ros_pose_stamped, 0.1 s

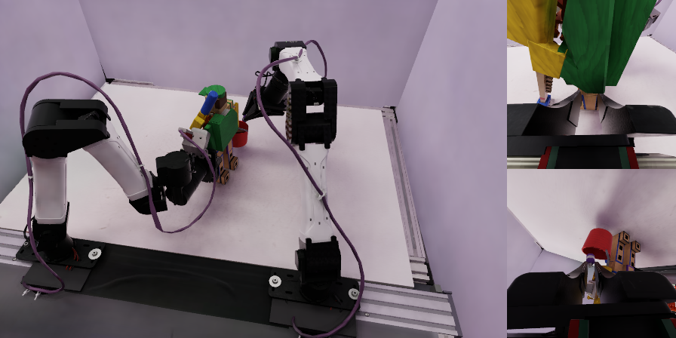R 459 -82 136, 11 41 -91, -91 -32 -26, 16. L 295 -8 102, 98 -19 -2, -19 -98 0, 32. Camera -346 -219 727, 70 11 -71, 15 -99 0
right_pose: {position: {x: 0.4590, y: -0.0817, z: 0.1356}, orientation: {x: -0.809, y: 0.546, z: 0.070, w: 0.205}}
right_gripper: {position: 0.0162}
left_pose: {position: {x: 0.2953, y: -0.0075, z: 0.1020}, orientation: {x: 0.710, y: -0.069, z: 0.698, w: 0.068}}
left_gripper: {position: 0.0318}

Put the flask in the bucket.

right_pose: {position: {x: 0.4575, y: -0.0679, z: 0.1192}, orientation: {x: -0.809, y: 0.546, z: 0.070, w: 0.207}}
right_gripper: {position: 0.0008}
left_pose: {position: {x: 0.2930, y: 0.0000, z: 0.0848}, orientation: {x: 0.723, y: -0.087, z: 0.685, w: 0.036}}
left_gripper: {position: 0.0199}
